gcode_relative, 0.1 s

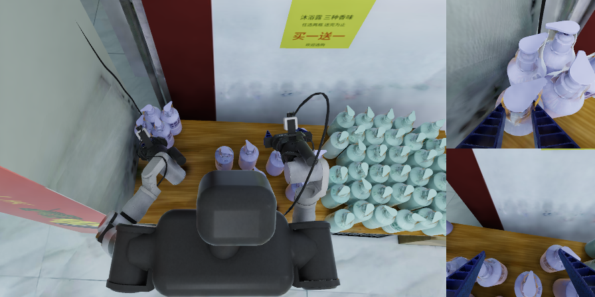R 438 -224 354, 79 12 -60, 15 -99 -1, 103. L 462 314 187, 65 45 -61, 58 -82 0, 33. Camera -40 3 1474, 34 -1 -94, -1 -100 0

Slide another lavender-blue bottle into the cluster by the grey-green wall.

T2 G91 G1 X0.7 Y-0.2 Z0.4 A0.0 B0.0 C0.0 S0.0
